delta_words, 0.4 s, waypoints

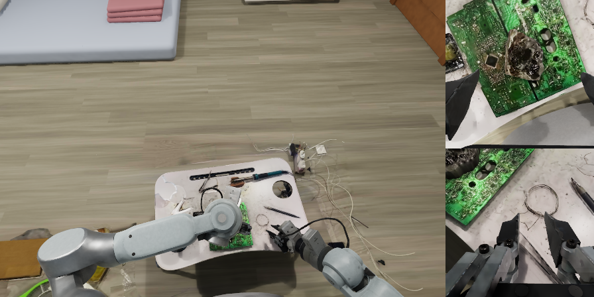R 174 918 247, -48 70 53, 74 0 67, 24. L 25 872 249, 8 97 22, 95 -1 -31, 92. Camera 1219, 0 84 55, 100 0 0

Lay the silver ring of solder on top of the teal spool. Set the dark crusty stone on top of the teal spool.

R left 1 down 3 near 2 tipaway 0 open 1 L left 1 down 1 away 2 tipaway 0 open 1
